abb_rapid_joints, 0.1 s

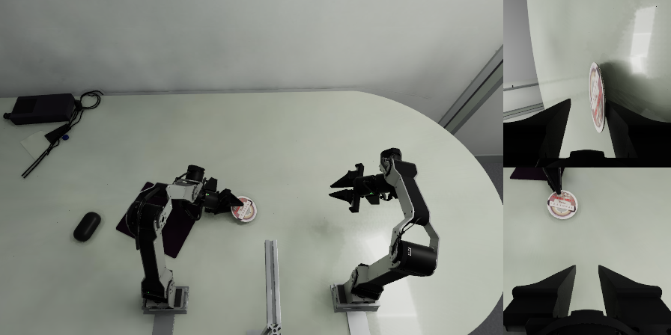R joints -16 87 62 -61 -46 94, 289 -240 176, 23 68 -69, 95 -32 0, 29. L joints -12 113 50 -8 57 -22, 297 69 49, -1 -86 -50, 1 50 -87, 43. Camera -150 47 1004, 54 -3 -84, -2 -100 2
T_ROB_R: MoveAbsJ [-16.0,87.2,61.6,-61.3,-46.2,93.6], vmax, fine, tool0;
T_ROB_R: g_MoveTo 29.2;
T_ROB_L: MoveAbsJ [-12.1,112.6,49.7,-7.9,57.4,-22.3], vmax, fine, tool0;
T_ROB_L: g_MoveTo 42.7;

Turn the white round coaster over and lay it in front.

T_ROB_R: g_MoveTo 29.9;
T_ROB_L: MoveAbsJ [-11.4,112.6,50.0,-9.0,57.6,-21.2], vmax, fine, tool0;
T_ROB_L: g_MoveTo 67.0;
